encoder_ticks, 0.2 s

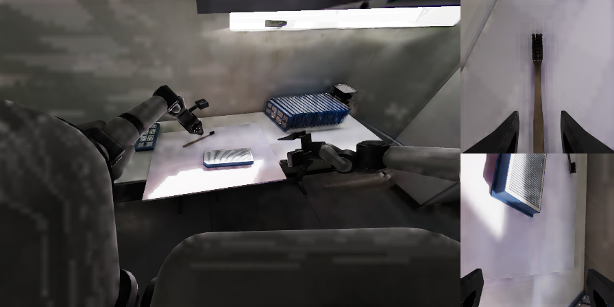R joints -39 78 -61 -119 -18 -13 -3, 481 -136 99, 56 67 -48, 53 15 84, 76. L joints -48 29 -34 -69 6 43 -58, 658 186 60, 26 -40 -88, -82 -57 2, 30. Torso joints 489. Base. Camera 59 53 498, 72 0 -70, -2 -100 -1
1609,2930,1358,696,1845,1902,2010,76,1498,2379,1664,1257,2120,2533,1389,30,489,0,0,2048

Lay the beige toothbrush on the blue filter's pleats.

1609,2930,1358,696,1845,1902,2010,76,1523,2364,1668,1284,2105,2511,1397,30,489,0,0,2048
